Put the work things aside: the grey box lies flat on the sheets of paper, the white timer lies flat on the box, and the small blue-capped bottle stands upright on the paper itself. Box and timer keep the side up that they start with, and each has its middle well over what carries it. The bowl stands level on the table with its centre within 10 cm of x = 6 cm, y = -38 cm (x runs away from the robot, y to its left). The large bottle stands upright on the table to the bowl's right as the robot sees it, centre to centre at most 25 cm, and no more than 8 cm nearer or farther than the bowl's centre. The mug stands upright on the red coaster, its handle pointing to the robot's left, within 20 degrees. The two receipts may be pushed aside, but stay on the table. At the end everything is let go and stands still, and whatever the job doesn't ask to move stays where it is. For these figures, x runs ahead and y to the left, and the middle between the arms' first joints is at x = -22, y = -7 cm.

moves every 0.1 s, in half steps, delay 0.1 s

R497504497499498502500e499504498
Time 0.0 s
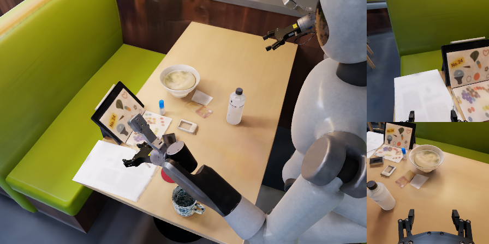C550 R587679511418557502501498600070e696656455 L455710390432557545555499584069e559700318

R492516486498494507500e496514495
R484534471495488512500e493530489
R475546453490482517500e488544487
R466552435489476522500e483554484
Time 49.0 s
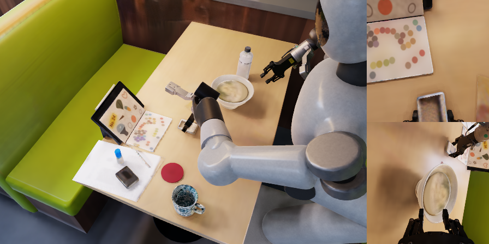C550 R587708486428567483431428509035e698654451 L505747453473594522550495586057e530669362

L500488500
L500474500
L499458502
L497448503
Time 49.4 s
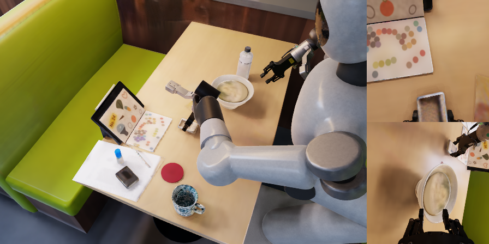C550 R587708486428567483431428509035e698654451 L505744452473594521550495586057e529668362

L497454503
L497464503
L498482501
L499492502e494486500
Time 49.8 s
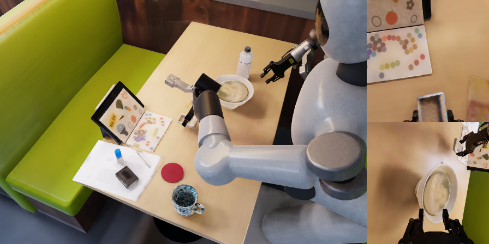C550 R587708486428567483431428509035e698654451 L505736452473594521550495586057e528666361

Le494488502
L496496501
hold
hold
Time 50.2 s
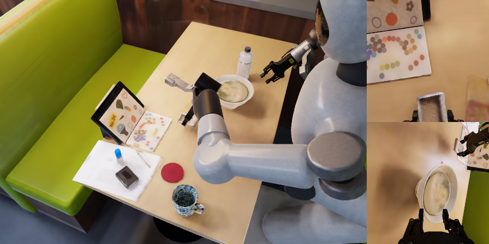C550 R587708486428567483431428509035e698654451 L505736453473594521550495586057e526664360

L495498481500502500490
L489498459500504500490
L475498430499508498490
L468498413499510498490
L452498399500512500490
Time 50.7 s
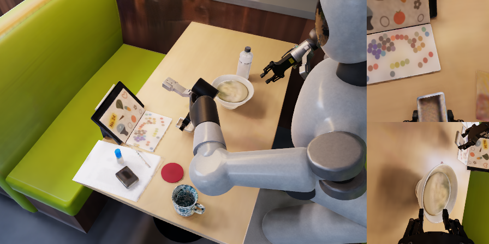C550 R587708486428567483431428509035e698654451 L502735443474594523554494584057e523664350

L444496395501514502490
L431496390499512502490
L427498393498514501490
L419496400500512500490
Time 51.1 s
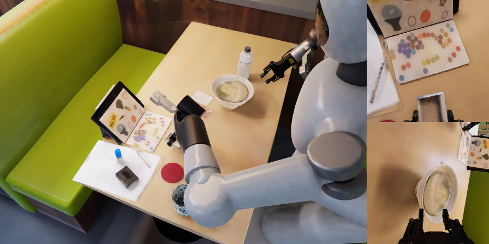C550 R587708486428567483431428509035e698654451 L490735422477594526563494577057e519661330

L415496401500512500490
L412496404498512501490
L408496405499510502490
L401496417499510502490
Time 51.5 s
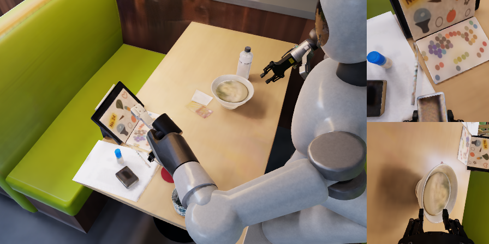C550 R587708486428567483431428509035e698654451 L474734403480594529572494569057e519655317

L396496423498512501490
L399498441498510501490
L399504451498508501490
L435520476498506501490
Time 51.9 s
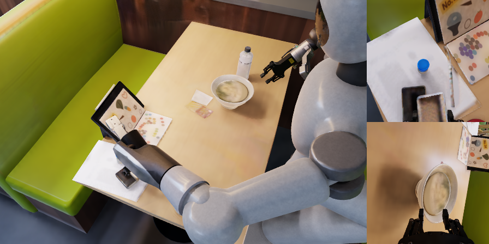C550 R587708486428567483431428509035e698654451 L454734389483594531578493562057e517650316

L463534485
L491536498
L499532498
L501518502
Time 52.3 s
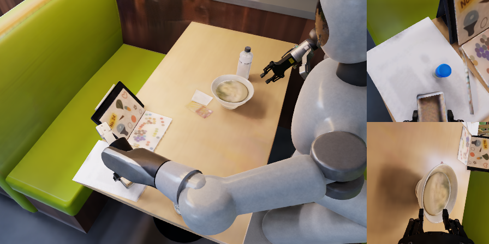C550 R587708486428567483431428509035e698654451 L446740387483594530579494562057e516650323

L502508501
L502504499
L502504499
L502504499
L502504499
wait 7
L502502499500502500514
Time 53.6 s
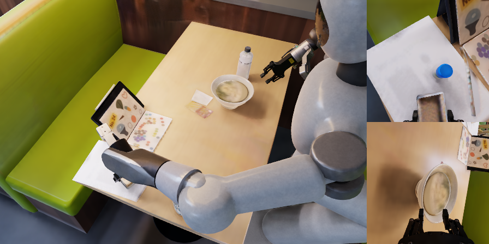C550 R587708486428567483431428509035e698654451 L446741387483594530579494562057e516650324

L502502499500502500513
L502500499500500500510
L499496502
hold
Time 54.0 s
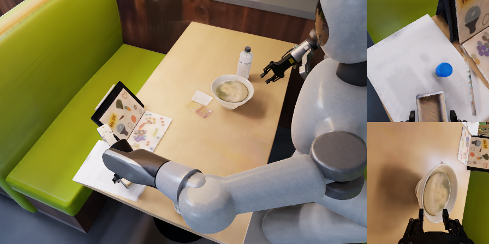C550 R587708486428567483431428509035e698654451 L447741387483594530579495561068e516650324

hold
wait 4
L500480500
L500462500
L522448488493514498500
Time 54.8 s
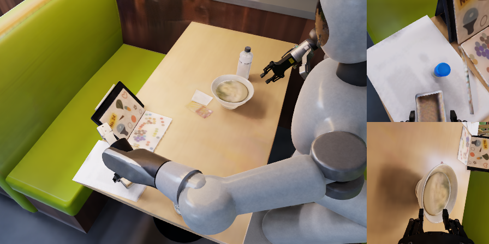C550 R587708486428567483431428509035e698654451 L447739387483594530579494561068e516649322

L547442475484526494500
L566446459477536492500
L579454454472544489500
L583458448470546489500
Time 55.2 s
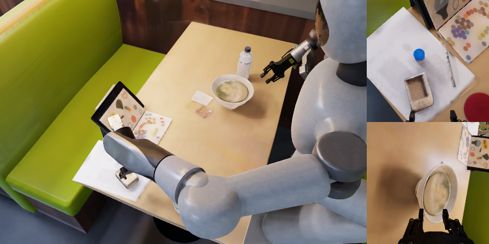C550 R587708486428567483431428509035e698654451 L459729381495598521590495543068e516638317

L583456448472546489500
L585456448472546489500
L584458450470548489500
L575462457475542490500
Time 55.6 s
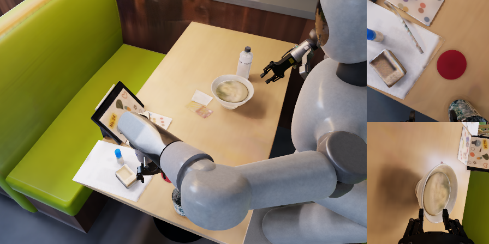C550 R587708486428567483431428509035e698654451 L478720370508600499599492512068e517623315

L562466462478536494500
L544476471484526496500
L533482483489520497500
L514492490493510498500
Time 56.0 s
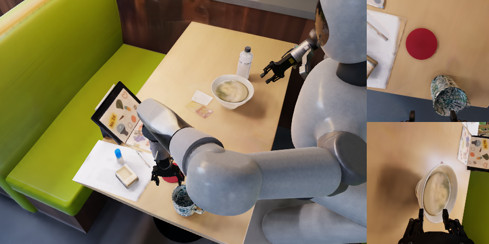C550 R587708486428567483431428509035e698654451 L490715364512598483599486490068e519613316

L501498498
hold
hold
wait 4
L503518495500500500460
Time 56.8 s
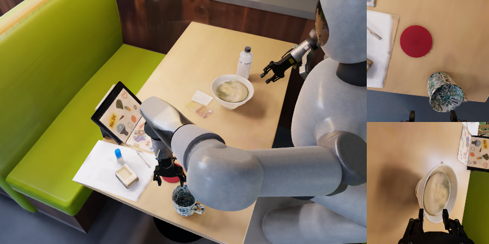C550 R587708486428567483431428509035e698654451 L491714363512597481598485488068e519612317

L504538493500500500460
L509556489499500498471
L511566489499500498490
L511556489
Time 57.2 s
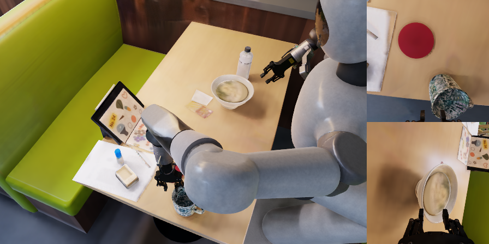C550 R587708486428567483431428509035e698654451 L491722361511597480598486487029e518616317

L510542491e496538485
L507534494e498536484
L509534494
L505518495
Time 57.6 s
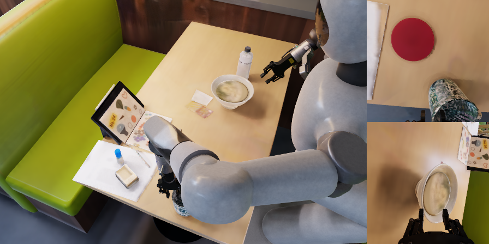C550 R587708486428567483431428509035e698654451 L493731360512597480598486487028e517623316

L501506498
hold
hold
L500500500502500499471
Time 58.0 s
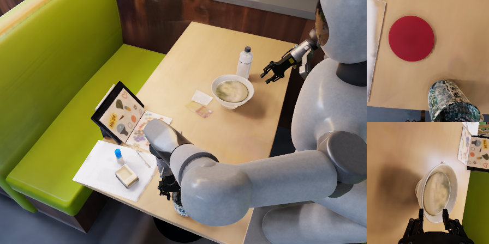C550 R587708486428567483431428509035e698654451 L493732359512597480598485487028e517624316

L498500501502500499471
L500500500500500500484
L500500500500500500495
L501500502500500500495
